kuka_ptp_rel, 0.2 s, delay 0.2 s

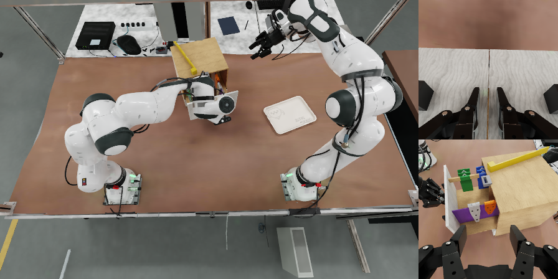R joints 30 4 -19 -101 51 106 -96, 565 -222 430, -3 73 -68, 100 4 0, 65. L joints -83 21 18 -106 34 127 76, 378 -23 217, 54 14 -83, -29 96 -2, 25. Camera -274 -8 1192, 41 1 -91, -1 -100 -2

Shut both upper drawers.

R: GRIP(65.2)
L: PTP_REL {A1 2.05, A2 1.14, A3 0.38, A4 1.24, A5 -0.44, A6 1.14, A7 2.40}
